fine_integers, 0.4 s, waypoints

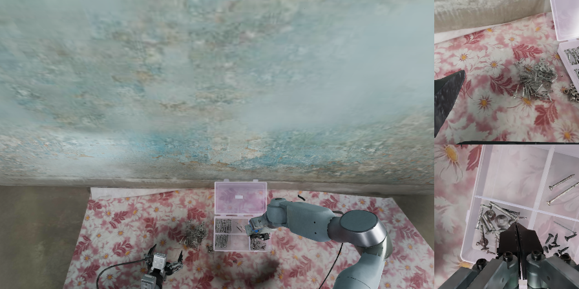R 409 -142 65, -8 19 -98, 94 34 -1, 2. L 310 204 226, 82 -14 -56, -16 -99 0, 101. Camera 73 21 1469, 49 2 -87, 6 -100 1
40858,-14171,6517,-17038,-24165,-1623,219,30982,20448,22606,26959,-2150,14362,10140

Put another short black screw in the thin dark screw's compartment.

45640,-16194,3046,-17113,-24540,-1523,0,30982,20448,22606,26959,-2150,14362,10140
